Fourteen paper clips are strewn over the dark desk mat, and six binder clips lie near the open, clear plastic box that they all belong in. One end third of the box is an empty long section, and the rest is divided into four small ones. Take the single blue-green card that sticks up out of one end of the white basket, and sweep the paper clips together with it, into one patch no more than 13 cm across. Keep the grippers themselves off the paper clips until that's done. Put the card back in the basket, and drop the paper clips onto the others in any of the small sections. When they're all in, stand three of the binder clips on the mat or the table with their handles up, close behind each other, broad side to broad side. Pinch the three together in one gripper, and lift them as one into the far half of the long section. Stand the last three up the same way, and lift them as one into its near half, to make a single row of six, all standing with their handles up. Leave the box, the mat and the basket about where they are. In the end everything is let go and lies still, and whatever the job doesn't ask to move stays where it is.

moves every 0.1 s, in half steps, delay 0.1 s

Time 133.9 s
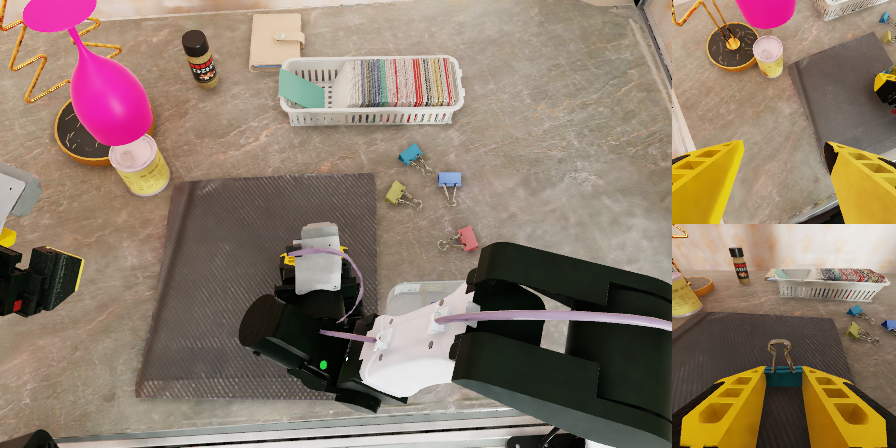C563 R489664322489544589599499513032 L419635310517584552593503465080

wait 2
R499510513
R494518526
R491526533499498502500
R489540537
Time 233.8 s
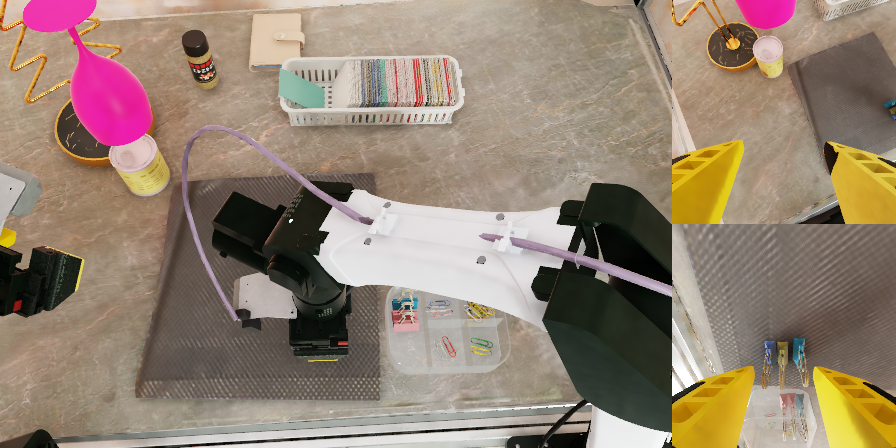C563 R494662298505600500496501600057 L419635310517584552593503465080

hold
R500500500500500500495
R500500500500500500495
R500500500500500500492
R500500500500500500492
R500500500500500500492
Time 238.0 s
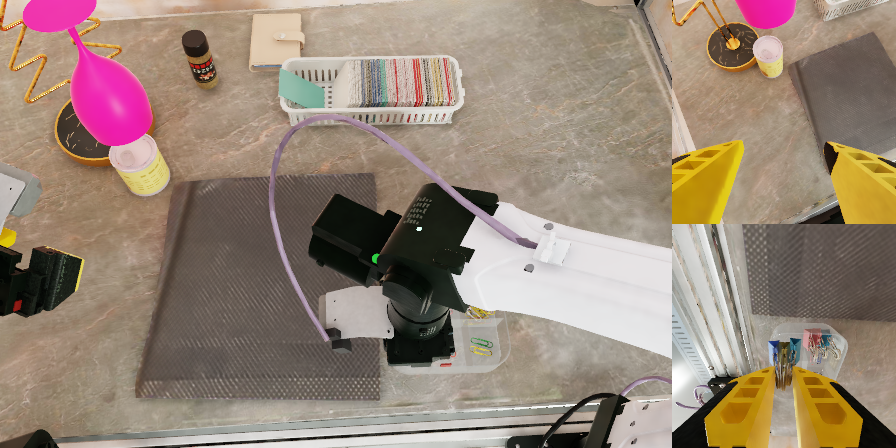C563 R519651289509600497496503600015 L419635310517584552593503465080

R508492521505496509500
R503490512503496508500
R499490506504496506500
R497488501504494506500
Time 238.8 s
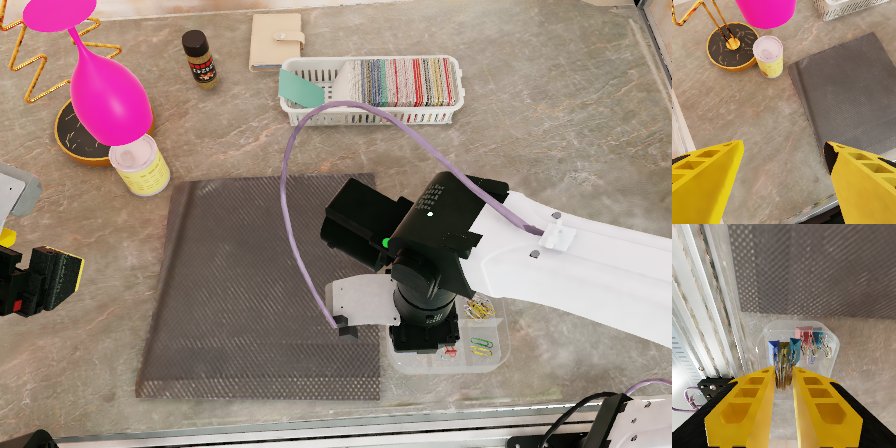C563 R521651292507600498495502600015 L419635310517584552593503465080

R498490499502498505500
R498496499
hold
hold
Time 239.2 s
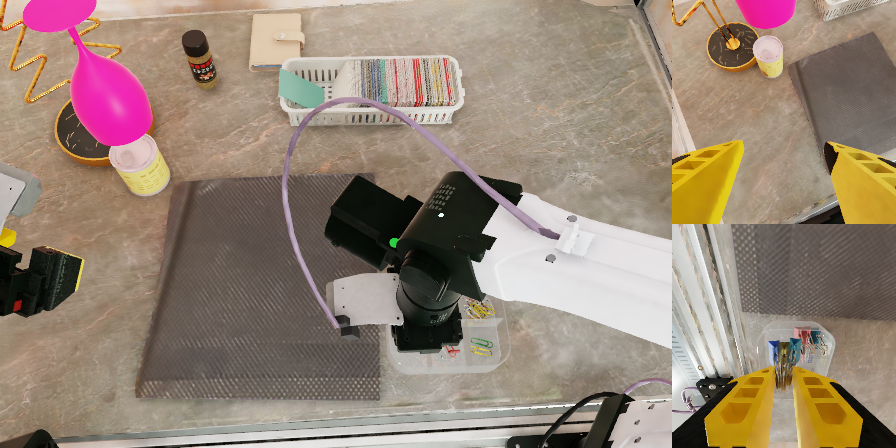C563 R521650292505600500494500600015 L419635310517584552593503465080

hold
R499506497
R500512496500504500500
R498516495
R495516497
R491512500
R490512498
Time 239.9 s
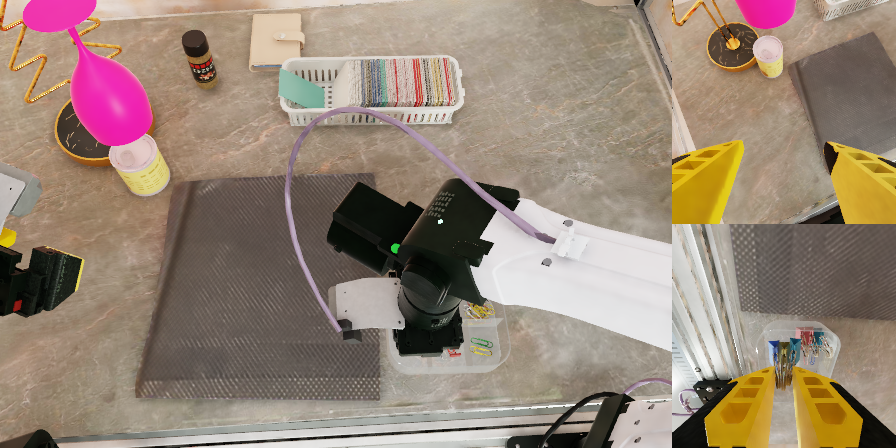C563 R521652292505600500494501600015 L419635310517584552593503465080

R491516496
R492518494
R494520495500504500500
R494522495
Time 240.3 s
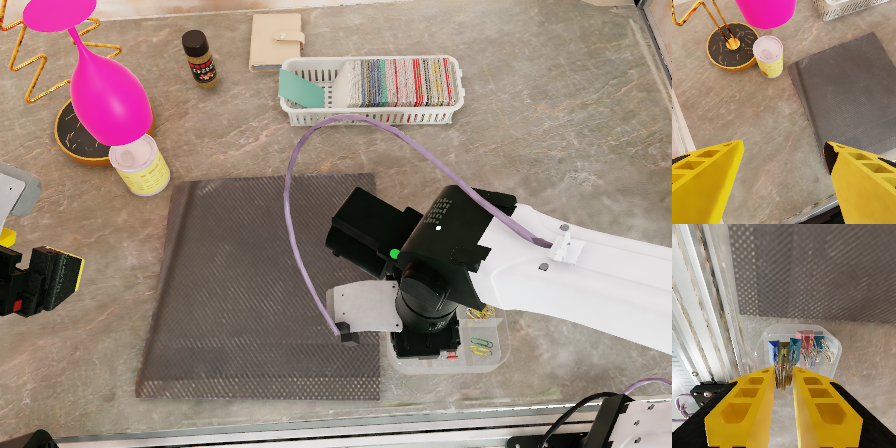C563 R520654292504600500494500600015 L419635310517584552593503465080

R494522493
R493520497
R494522499500506500500
R496522500500506500500
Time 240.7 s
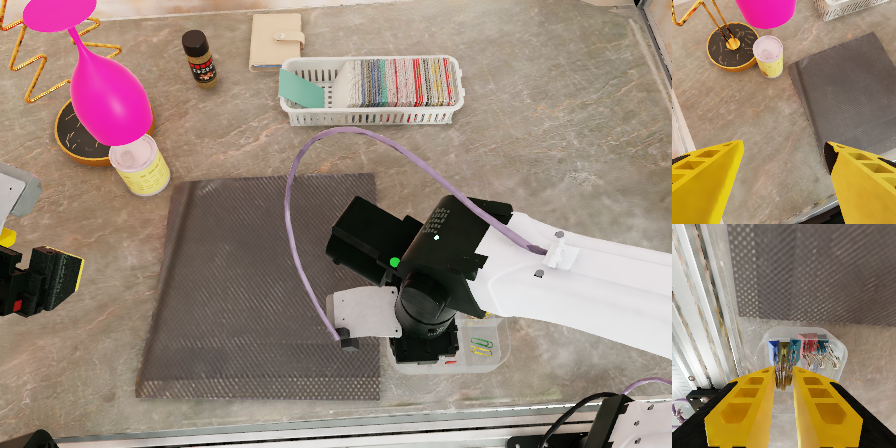C563 R520656291504600501493499600015 L419635310517584552593503465080

R497524501499506497500
R496524500499506497500
R495524502499506497500
R500528500497506496500
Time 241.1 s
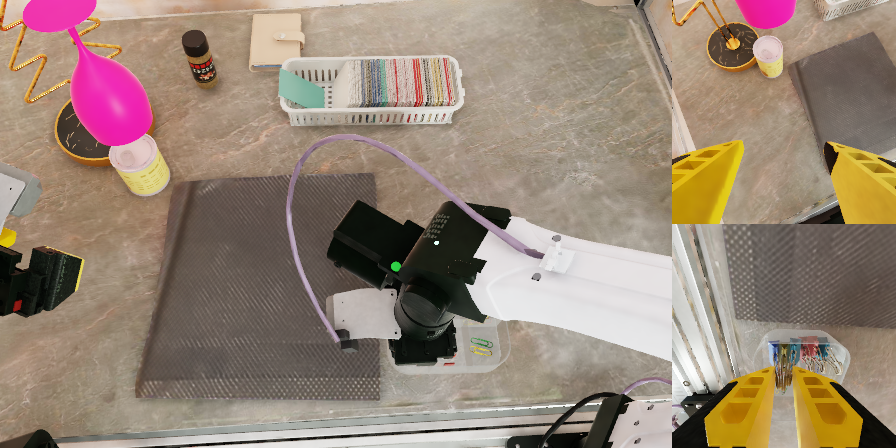C563 R520658291503600502494499600015 L419635310517584552593503465080

R504530497496506494500
R504528497496506494500
R504524497496506494500
R501518498497506496500
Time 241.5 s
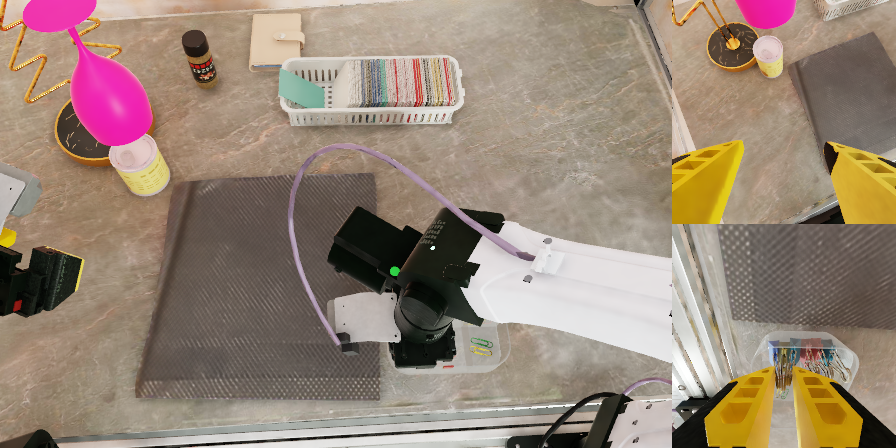C563 R520660291503600501494499600015 L419635310517584552593503465080

R501514498497506496500
R500512500497506496500
R501512498497506496500
R501512498497506496500
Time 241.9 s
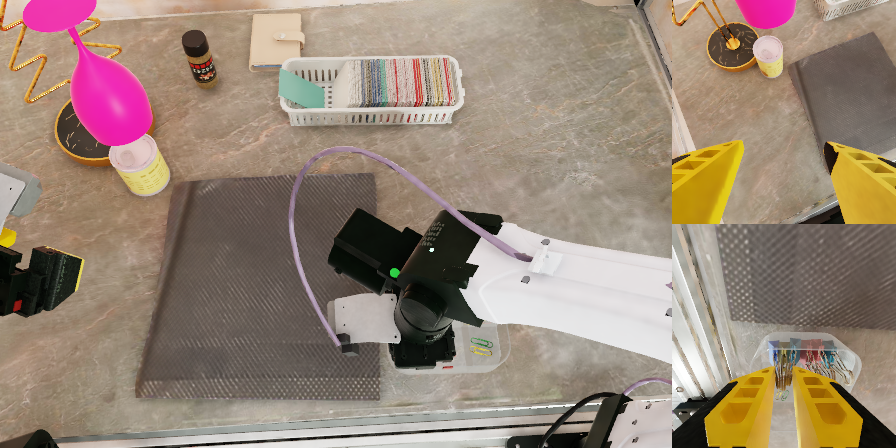C563 R520661291503600501494499600015 L419635310517584552593503465080

R501510498497506496500
R501506498
R503504499
R501504498
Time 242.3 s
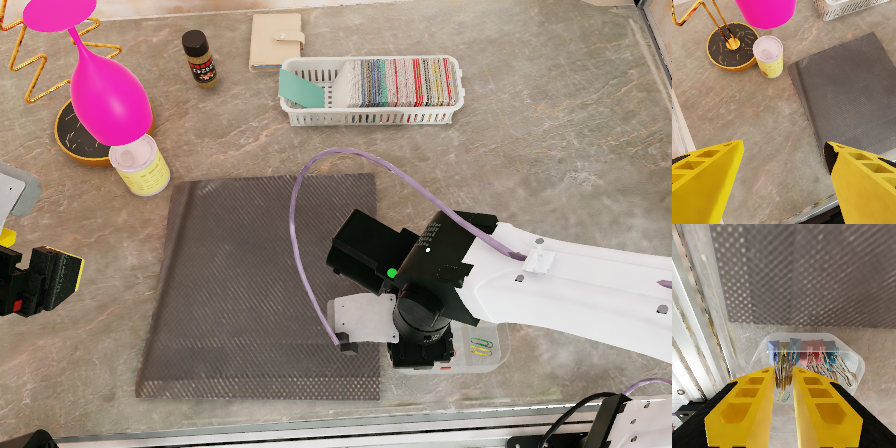C563 R520662291504600500496500600015 L419635310517584552593503465080

R501504498
R501502498499500497515
R500500500499498497515
R500498500499498497510
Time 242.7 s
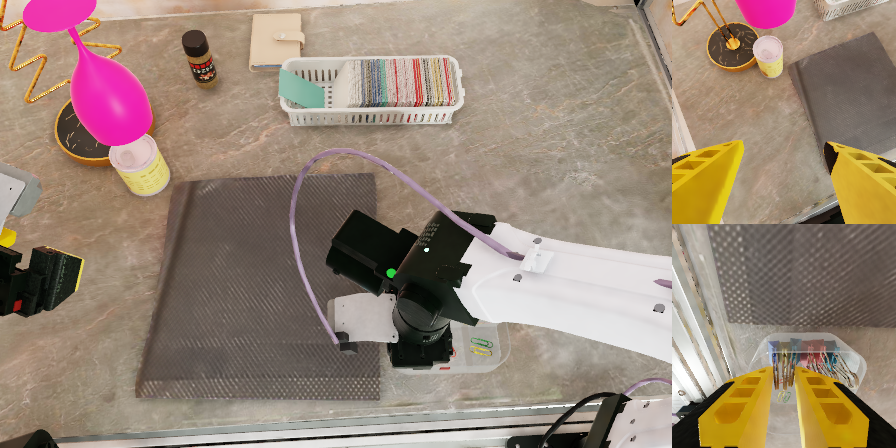C563 R520662291505600500497500600025 L419635310517584552593503465080

R497492501
R500474500
R504458497
R506434496499498497511
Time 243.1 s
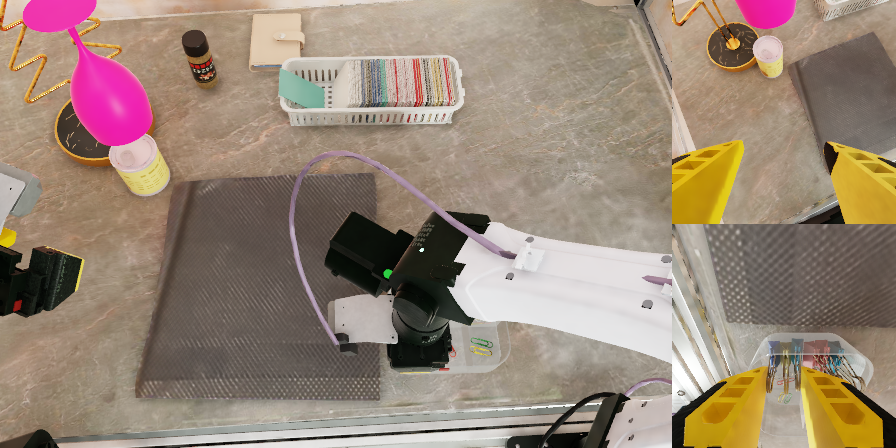C563 R521663291507600499497501600030 L419635310517584552593503465080

R506412496498498499511
R500388500503498504525
R500378500504498506520
R506406496503498504511
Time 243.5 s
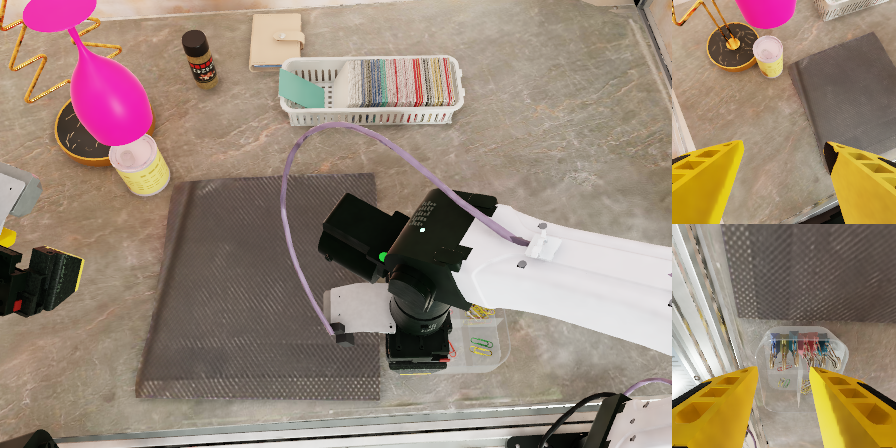C563 R519654292507600499497501600054 L419635310517584552593503465080

R512438493
R519466489
R513472491
R507472494
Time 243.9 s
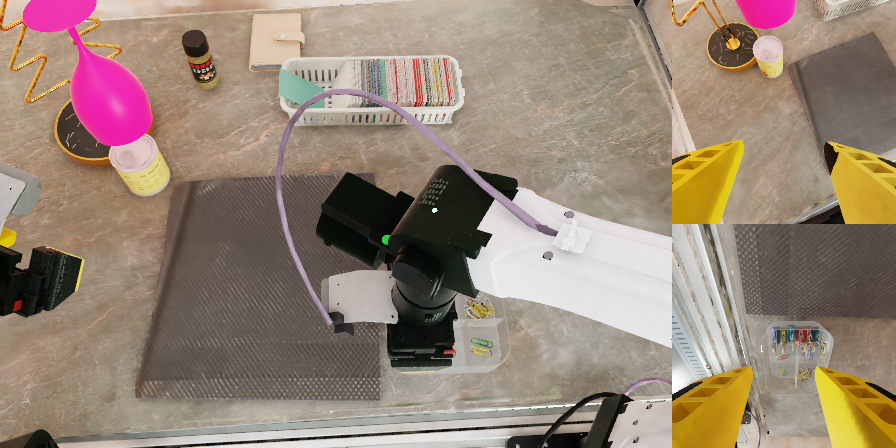C563 R520647292507600499497501600060 L419635310517584552593503465080

R506472496
R503474499
R500480500
R500490500
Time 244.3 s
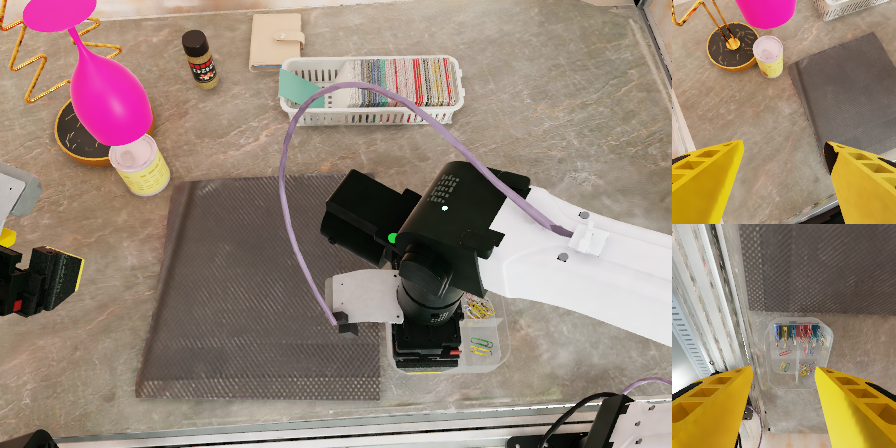C563 R520645291506600499497501600060 L419635310517584552593503465080

hold
hold
hold
hold
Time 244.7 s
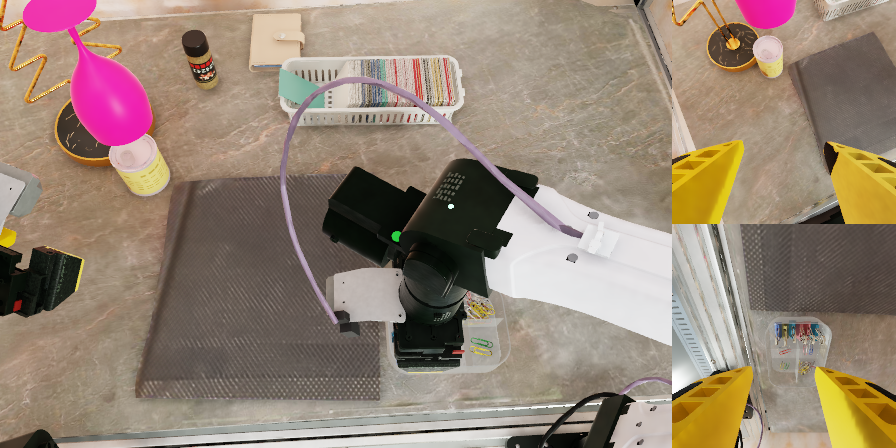C563 R521644291506600499497501600060 L419635310517584552593503465080

hold
hold
hold
hold
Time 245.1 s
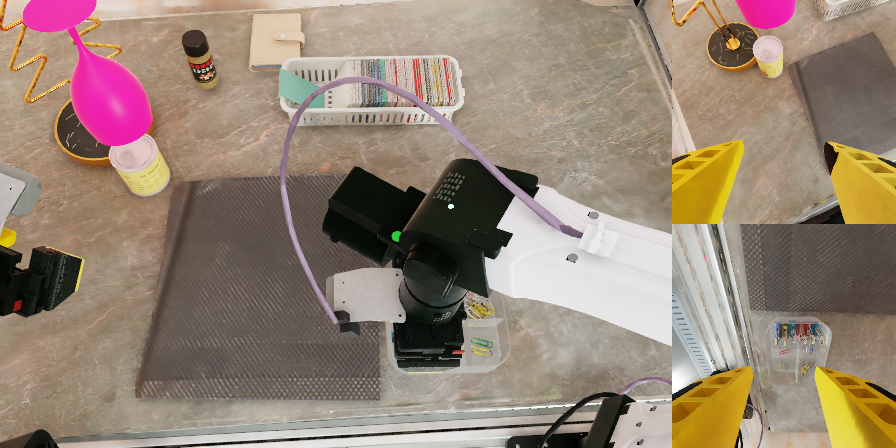C563 R521644291506600499497501600060 L419635310517584552593503465080

hold
hold
hold
hold
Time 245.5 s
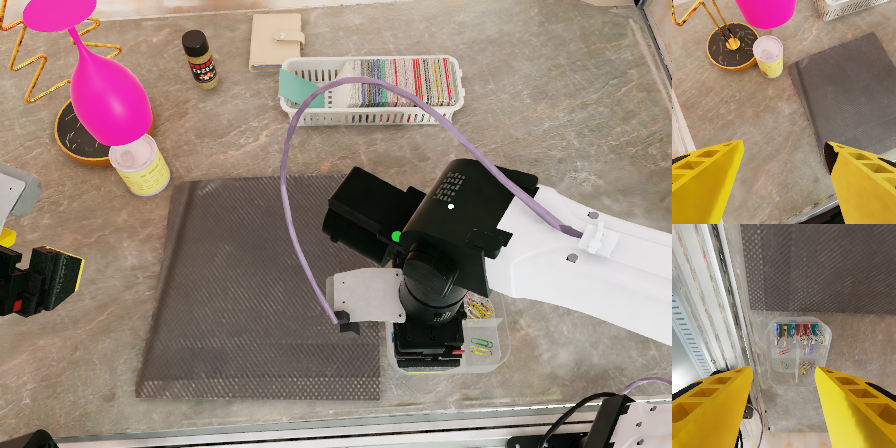C563 R521644291506600499497501600060 L419635310517584552593503465080

hold
hold
hold
hold
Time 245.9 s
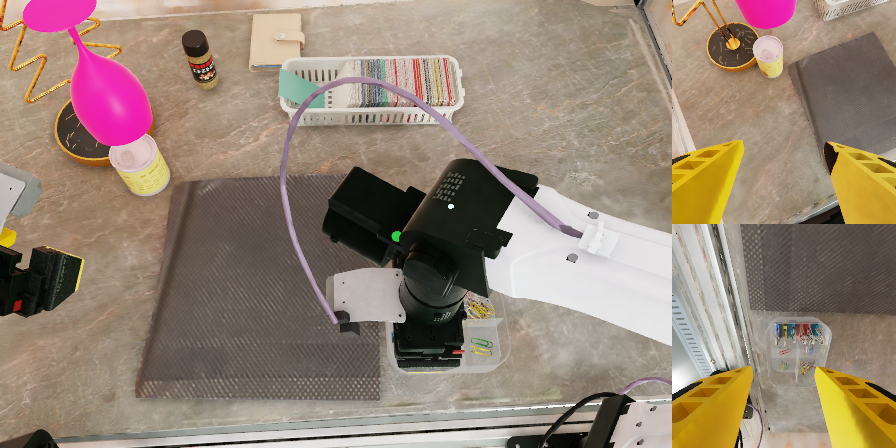C563 R521644291506600499497501600060 L419635310517584552593503465080

done
